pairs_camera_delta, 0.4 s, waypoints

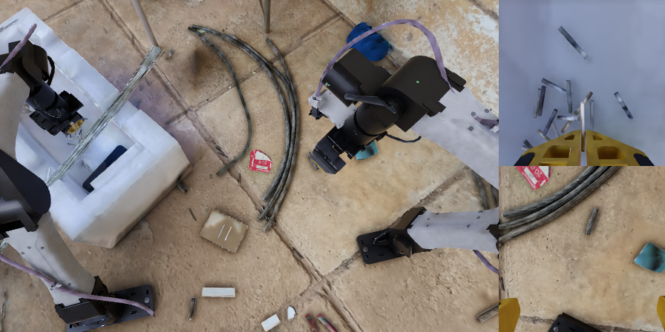R 188 -46 632, -8 23 97, 71 -67 22, 94. L -452 -104 793, -5 30 95, 65 -71 26, 1. Camera 796, -3 -34 -94

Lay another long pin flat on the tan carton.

R: position x=+0 y=+0 z=+0 grip=+1 | L: position x=+16 y=-27 z=-114 rotation rx=+12.1 ry=-3.0 rz=+1.0 grip=-1
